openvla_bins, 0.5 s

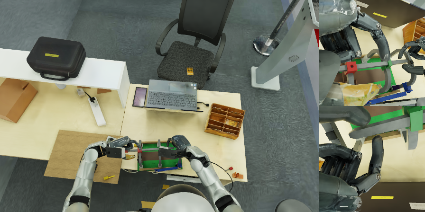R 51 232 1172, -51 42 75, -28 -91 32, 17, tips 28 112 124, 18 136 133, 2 107 74, -19 110 78, -39 109 74. L -111 230 1048, 74 64 19, -53 74 -41, 36, tips 55 -109 117, 59 -152 129, 28 -105 68, 7 -114 72, -12 -119 68. Camera 1320, 1 -46 -89

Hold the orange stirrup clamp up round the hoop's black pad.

168 126 106 126 132 134 104 127 124 131 128 136 131 128 128 128 128 128 128 128 128 128 128 128 128 128 128 128 106 128 128 128 128 128 128 128 128 128 128 128 128 128 128 128
